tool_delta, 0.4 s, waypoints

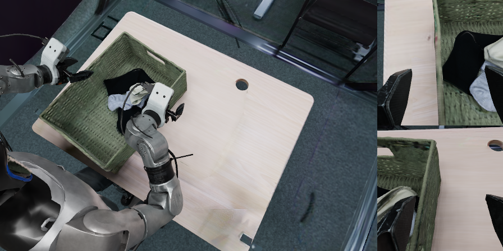R -52 618 293, 39 54 75, 87 5 -49, 65. L -322 615 400, 52 62 59, 77 -3 -64, 65. Camera 762, 0 94 33, 100 0 0

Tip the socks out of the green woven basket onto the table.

R503465517486503503499 L509495523507497498499
